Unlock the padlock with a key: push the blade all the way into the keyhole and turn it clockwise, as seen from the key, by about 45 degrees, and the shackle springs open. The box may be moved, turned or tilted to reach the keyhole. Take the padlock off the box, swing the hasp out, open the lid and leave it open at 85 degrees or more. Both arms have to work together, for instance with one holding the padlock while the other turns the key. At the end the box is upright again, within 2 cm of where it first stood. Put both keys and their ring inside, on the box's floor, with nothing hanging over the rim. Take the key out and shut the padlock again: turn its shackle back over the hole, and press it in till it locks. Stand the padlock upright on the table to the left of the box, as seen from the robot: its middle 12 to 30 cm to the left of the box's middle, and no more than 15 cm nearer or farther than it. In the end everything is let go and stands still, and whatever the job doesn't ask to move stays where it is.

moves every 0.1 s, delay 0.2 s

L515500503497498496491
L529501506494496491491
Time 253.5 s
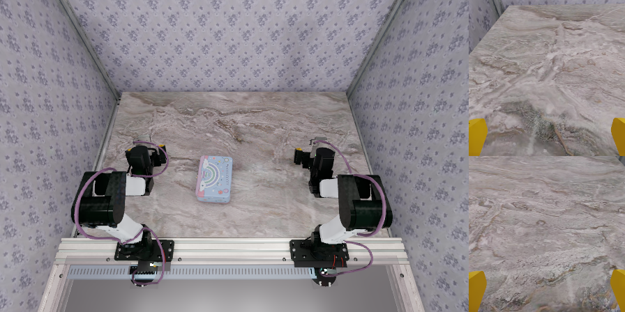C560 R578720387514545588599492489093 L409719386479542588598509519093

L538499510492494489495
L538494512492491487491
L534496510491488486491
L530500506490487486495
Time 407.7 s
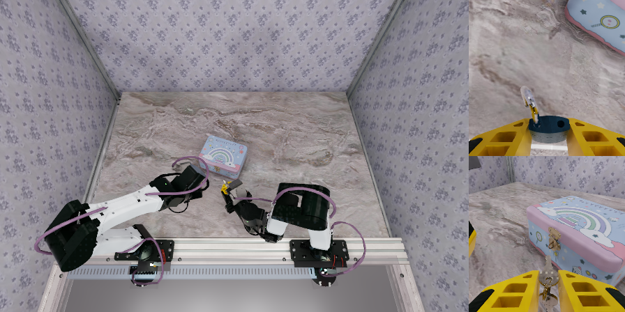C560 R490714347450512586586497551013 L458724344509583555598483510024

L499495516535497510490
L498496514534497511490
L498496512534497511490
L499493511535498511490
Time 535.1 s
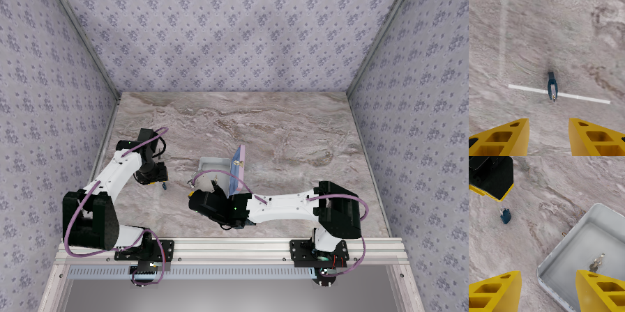C560 R467701336453557567581496559040 L424716348503599512599496514029

L485489486511526500500
L486489488512527499500
L493492493509521499500
L496493493508521499500
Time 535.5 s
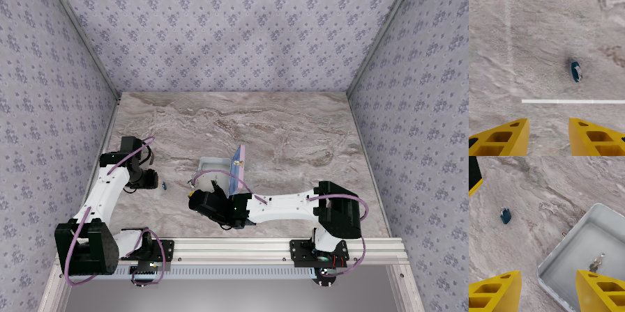C560 R467701336453557567581496559040 L417712343504597522600497494029

L497493494508520498500
L496493493508519498500
L499493496507515498500
L502495496505515498500
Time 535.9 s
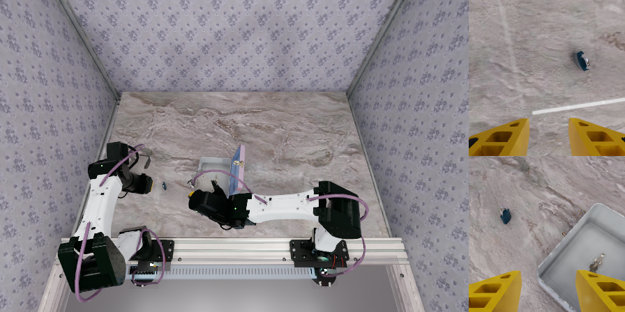C560 R467701336453557567581496559040 L414711341508595529598498480029

L502496495505514498500
L500495493506513498500
L500494493506513498500
L500494494506513497500
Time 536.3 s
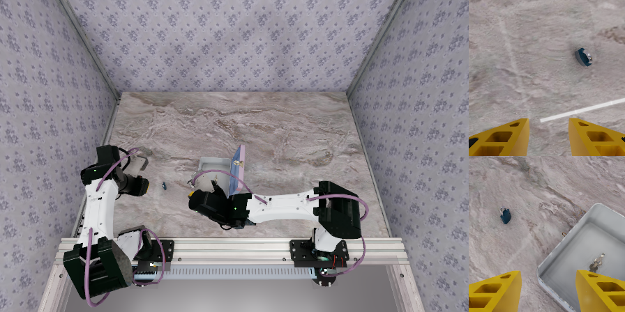C560 R467701336453557567581496559040 L412710340511594533595499470029

L503496495504511497500
L506497497503509497500
L508498498502507498500
L507498498502505498500
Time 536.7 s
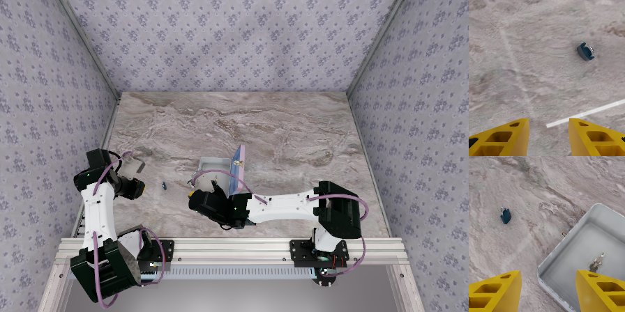C560 R467701336453557567581496559040 L410709339514592536593500463029

L506498498501504498500
L506497498501503498500
L505498498501502498500
L503498499
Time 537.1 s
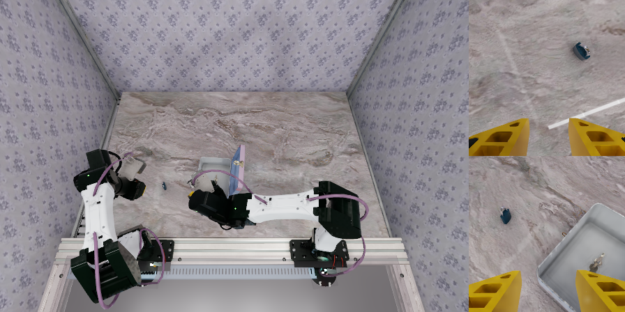C560 R467701336453557567581496559040 L411708339515592536592500461029

L502499499
hold
hold
hold
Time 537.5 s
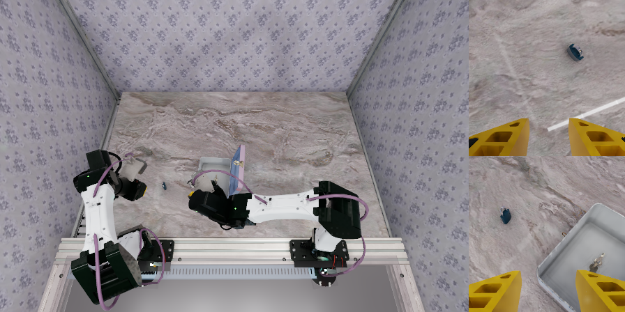C560 R467701336453557567581496559040 L412708339517592537591499459029

hold
hold
hold
hold
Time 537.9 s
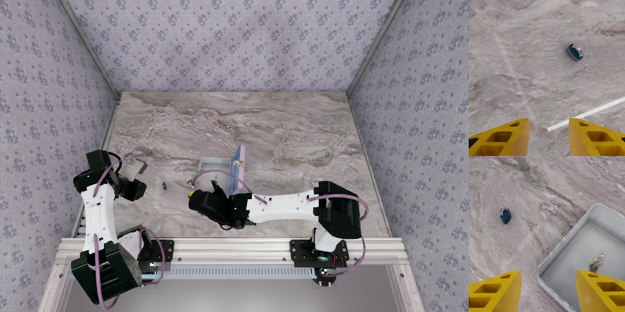C560 R467701336453557567581496559040 L412708339517591537591499459029

hold
hold
hold
hold
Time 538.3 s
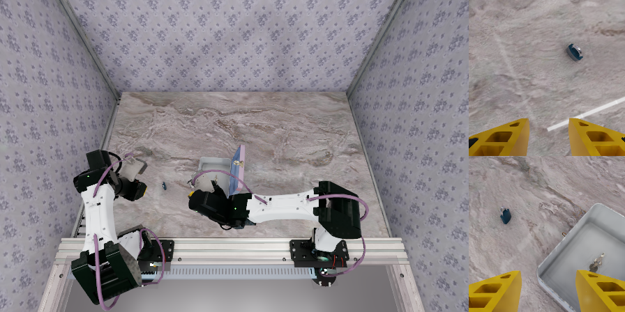C560 R467701336453557567581496559040 L412708339517591537591499459029

hold
hold
hold
hold
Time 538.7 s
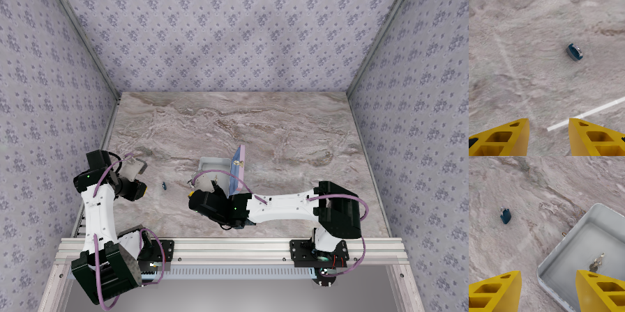C560 R467701336453557567581496559040 L412708339517592536591499459029

done
